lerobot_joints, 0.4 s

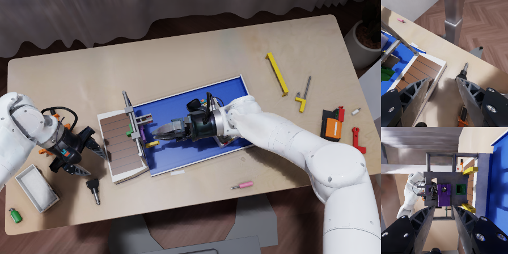R joints -26 -66 -20 -52 132 43 56, 440 67 142, -4 100 -1, 0 -1 -100, 38. L joints 4 -42 26 -63 -29 -49 -76, 398 263 99, -34 -40 -85, -62 77 -11, 53. Camera 172 15 999, 31 -4 -95, -14 -99 0
{"right_j1.pos": -25.6, "right_j2.pos": -66.0, "right_j3.pos": -19.7, "right_j4.pos": -51.6, "right_j5.pos": 131.7, "right_j6.pos": 43.1, "right_j7.pos": 56.4, "right_grip.pos": 44, "left_j1.pos": 3.5, "left_j2.pos": -42.0, "left_j3.pos": 26.5, "left_j4.pos": -62.8, "left_j5.pos": -29.0, "left_j6.pos": -49.5, "left_j7.pos": -75.7, "left_grip.pos": 62}

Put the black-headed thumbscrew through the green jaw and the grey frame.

{"right_j1.pos": -25.6, "right_j2.pos": -66.0, "right_j3.pos": -19.7, "right_j4.pos": -51.6, "right_j5.pos": 131.7, "right_j6.pos": 43.1, "right_j7.pos": 56.4, "right_grip.pos": 43, "left_j1.pos": 2.2, "left_j2.pos": -40.1, "left_j3.pos": 27.2, "left_j4.pos": -74.8, "left_j5.pos": -7.2, "left_j6.pos": -47.4, "left_j7.pos": -68.9, "left_grip.pos": 63}
